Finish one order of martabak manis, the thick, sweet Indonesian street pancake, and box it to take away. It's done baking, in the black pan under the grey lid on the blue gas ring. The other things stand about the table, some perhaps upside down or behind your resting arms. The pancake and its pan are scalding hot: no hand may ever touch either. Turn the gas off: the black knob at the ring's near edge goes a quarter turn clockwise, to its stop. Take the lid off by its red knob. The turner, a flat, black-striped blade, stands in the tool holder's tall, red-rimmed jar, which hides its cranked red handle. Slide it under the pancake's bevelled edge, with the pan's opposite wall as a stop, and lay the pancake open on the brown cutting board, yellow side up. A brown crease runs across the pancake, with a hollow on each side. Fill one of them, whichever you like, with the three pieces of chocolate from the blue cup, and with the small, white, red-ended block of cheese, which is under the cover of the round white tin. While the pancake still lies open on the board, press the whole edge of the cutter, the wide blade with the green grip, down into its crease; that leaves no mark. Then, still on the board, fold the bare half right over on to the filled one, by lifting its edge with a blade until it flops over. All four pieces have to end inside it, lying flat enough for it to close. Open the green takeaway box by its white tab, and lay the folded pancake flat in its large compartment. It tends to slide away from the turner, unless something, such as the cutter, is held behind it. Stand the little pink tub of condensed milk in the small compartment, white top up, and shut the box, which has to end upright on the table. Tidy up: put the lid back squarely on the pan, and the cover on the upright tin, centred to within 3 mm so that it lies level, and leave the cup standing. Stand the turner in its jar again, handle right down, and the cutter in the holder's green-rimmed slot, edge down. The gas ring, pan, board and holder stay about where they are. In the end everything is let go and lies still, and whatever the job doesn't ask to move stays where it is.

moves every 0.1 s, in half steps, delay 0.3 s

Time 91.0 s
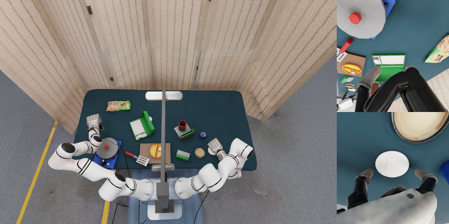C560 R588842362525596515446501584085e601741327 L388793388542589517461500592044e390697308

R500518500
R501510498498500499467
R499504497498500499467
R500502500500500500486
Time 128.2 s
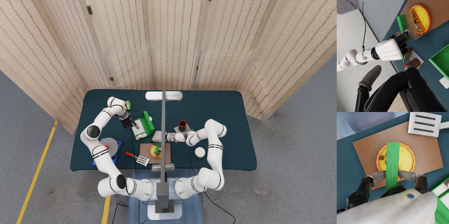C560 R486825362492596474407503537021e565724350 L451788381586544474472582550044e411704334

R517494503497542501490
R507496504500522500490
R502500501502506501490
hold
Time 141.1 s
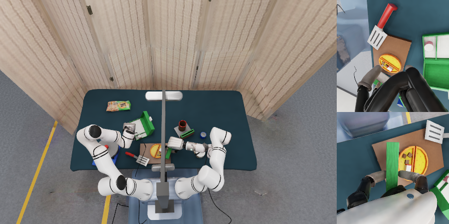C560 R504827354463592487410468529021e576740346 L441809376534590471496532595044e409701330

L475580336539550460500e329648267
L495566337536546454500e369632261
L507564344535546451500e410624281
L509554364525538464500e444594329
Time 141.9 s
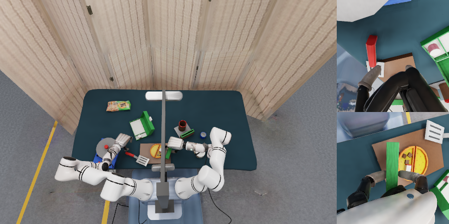C560 R504827354463592487410468529021e576740346 L433828358551585487536493593044e379732300

hold
hold
hold
hold
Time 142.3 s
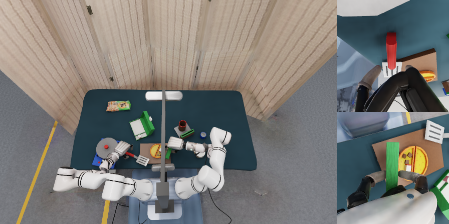C560 R504827354463592487410468529021e576740346 L433831351551584483540493591044e377736292

L504512500
L507524500
L508526498499500502500
L505514496
L504512498
L503514499
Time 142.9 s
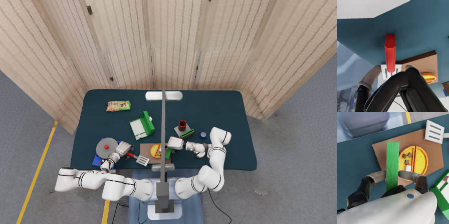C560 R504827354463592487410468529021e576740346 L434835351551585484541493591044e378739292

L504514498
L504514498
L504514498
L504514498
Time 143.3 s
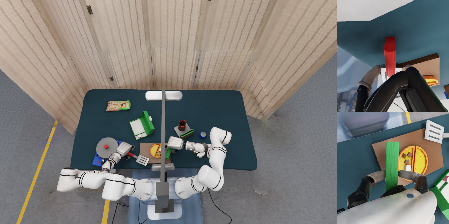C560 R504827354463592487410468529021e576740346 L435837351551584483540494591044e378742293

L503508499502500501460
L501504498502500501460
L501500498500500500488
L500500500500500500487
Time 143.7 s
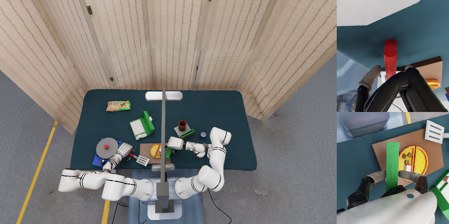C560 R504827354463592487410468529021e576740346 L435840351550585483541494591016e379744293

L500500500500500500487
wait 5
L500484500
L500468500
L499444532504500509490
L499428563505498519490
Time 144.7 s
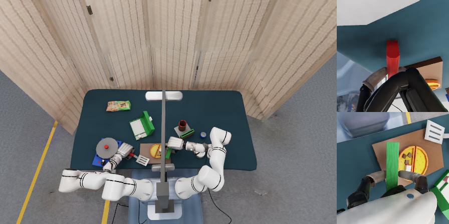C560 R504827354463592487410468529021e576740346 L436839350550585483540494591018e379743293

L507446580506498520490
L508478571504498517490
L510492560503498514490
L510492549504498509490
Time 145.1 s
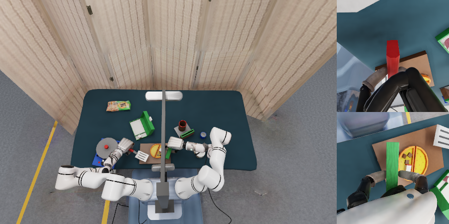C560 R504827354463592487410468529021e576740346 L435828360539591486541496591018e378737297

L509494539505498508490
L505496534504500509490
L505496529503500507490
L504496524501500506490
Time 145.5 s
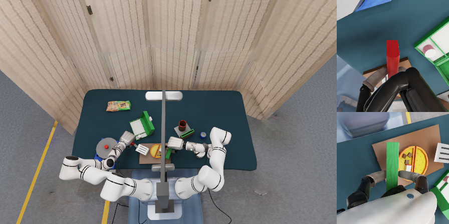C560 R504827354463592487410468529021e576740346 L436828370531594489540498592018e381736307

L505498519501500506490
L504498517
L502498515502500504490
L501498517
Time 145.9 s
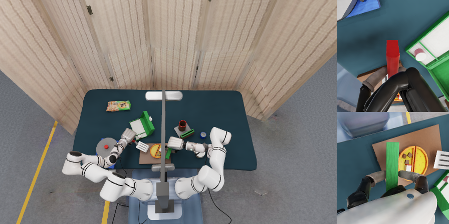C560 R504827354463592487410468529021e576740346 L437827374526596489540499591018e383735312

L504498517502500504490
L503498511
L504498505
hold
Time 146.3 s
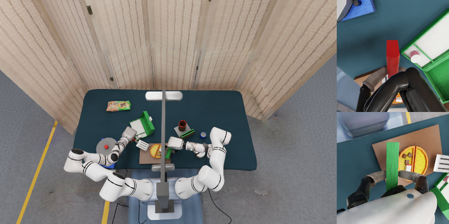C560 R504827354463592487410468529021e576740346 L436827377523597490540499591018e385735314

hold
R496512502499502502490 L504506500
R491524506498506503490 L507514500
R487528506496508502490 L512522496503500499490
R486528508496508502490 L515526495
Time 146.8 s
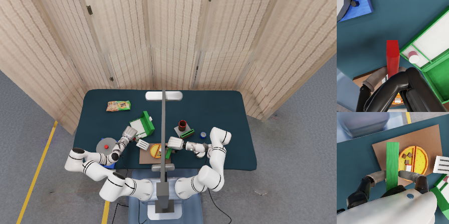C560 R504828354463592486410467529021e576741346 L437828378523597491540499592018e386737315

R492518505 L520526491497500493490
R499506502 L524522491494500487490
L521516492493500484490
L518510494494500482490
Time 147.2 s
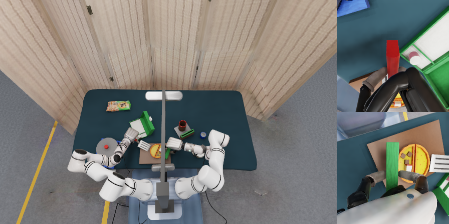C560 R502833355460591486412467533021e575746345 L440833376525596491540498592018e386741315

L508492498496500488490
L502476501
L503464502
L509464501
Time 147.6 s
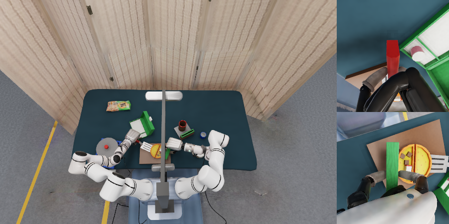C560 R502833355460591486412467533021e575747345 L444835375535593486540498592018e386743314

L517464499
L520466498
L528470494
L531474491
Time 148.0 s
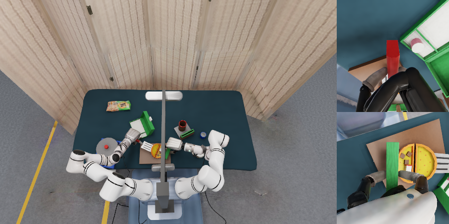C560 R502833355460591486412467534021e575747345 L445828374535592486540499592018e386738315

L539484487
L543494487
L542502486
L535504489
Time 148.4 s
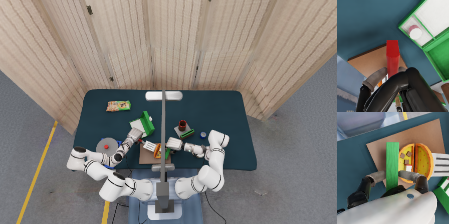C560 R502833355460591486412467534021e575747345 L451823373535593487540498592018e388737318

L520502494
L508500498
L480496509502500504490
L463492515503500507490
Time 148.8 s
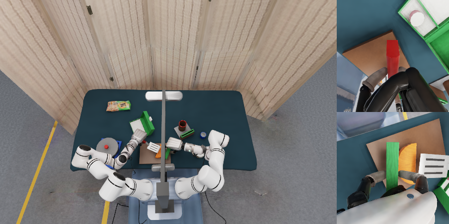C560 R502833355460591486412467534021e575747345 L458824370535592486540498592018e390740321

L467494512
L470502510502500504490
L473508509502500504490
L469508512503500507490
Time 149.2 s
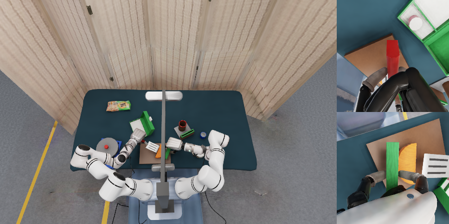C560 R502833355460591486412467534021e575747345 L453823372533594488540498592018e389739320

L477504507
L485508505502500504490
L491512504
L497514501
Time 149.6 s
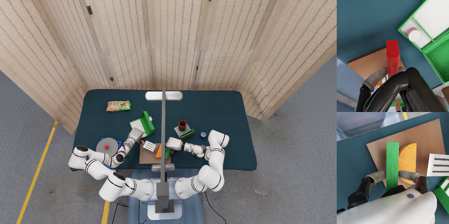C560 R502833355460591486412467534021e575747345 L449825374530595489540498591018e388738319

L497514501
L498514499
L498512499
L500506500
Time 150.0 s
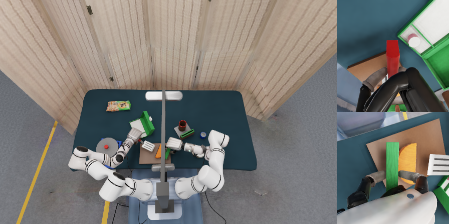C560 R502833355460591486412467534021e575747345 L447827374529595490540498592018e388739318

hold
hold
hold
L507508497
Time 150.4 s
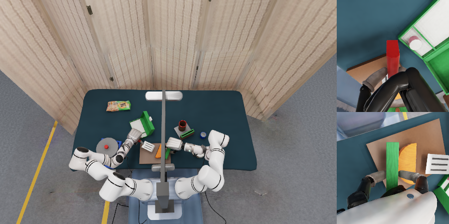C560 R502833355460591486412467534021e575747345 L447829374529595490540498592018e388741318

L511516493500498500490
L515522491502496501490
L518526490500494500490
L522522488
L525516487499496497490
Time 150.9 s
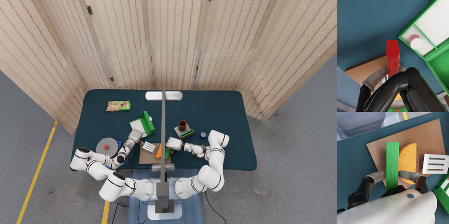C560 R502833355460591486412467534021e575747345 L449831373528595490539498592018e390744318

L528508489
L529506487500500496490
L532504487
L532504487498500496490
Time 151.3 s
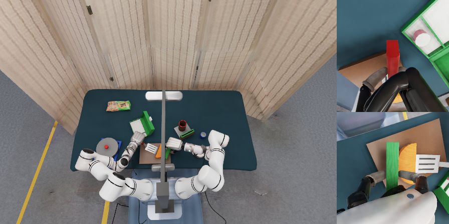C560 R502833355460591486412467534021e575747345 L453835371530595491537497593018e392751319

L535502486
L536502487498500496490
L533500488
L530498490499500494490
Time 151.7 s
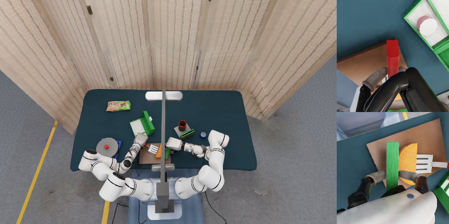C560 R502833355460591486412467534021e575747345 L459836368532594490537498593018e395755320

L504486500498500492490
L482474510497500489490
L465472518500500493490
L466476517499500494490
